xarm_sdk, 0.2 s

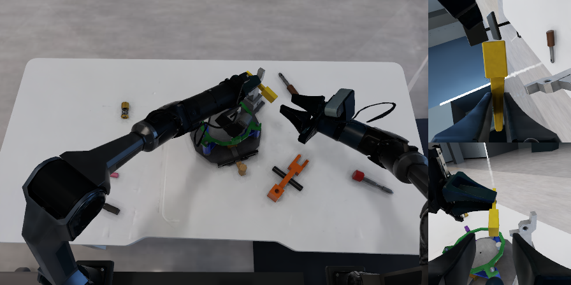R 378 -154 205, 58 79 -20, 77 -61 -21, 37. L 430 -68 209, 59 -76 -27, 6 38 -92, 12. Camera 2 1 852, 40 2 -92, 2 -100 -1
right.set_servo_cartesian([377.8, -154.5, 205.0, -133.9, -73.5, 6.7])
right.set_gripper_position(311)
left.set_servo_cartesian([430.2, -68.4, 209.3, -106.3, 15.5, -146.5])
left.set_gripper_position(98)

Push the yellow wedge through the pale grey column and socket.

right.set_servo_cartesian([381.0, -149.4, 202.6, -133.9, -73.5, 6.9])
right.set_gripper_position(304)
left.set_servo_cartesian([429.9, -68.5, 209.3, -106.3, 15.5, -146.5])
left.set_gripper_position(0)
